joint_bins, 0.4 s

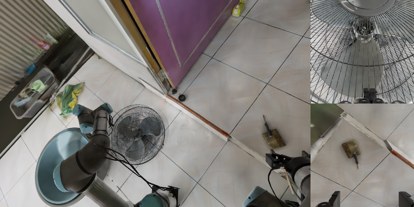R joints 59 -146 115 -84 -75 -28, 263 -228 590, 49 1 -87, -1 100 1, 88. L joints 126 -52 87 -115 -99 -38, 461 754 173, -5 -22 -97, -97 26 -1, 3. Camera 152 -11 1350, 35 32 -88, 10 -95 -31

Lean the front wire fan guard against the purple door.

128 128 128 128 128 128 255 108 84 161 112 155 106 0
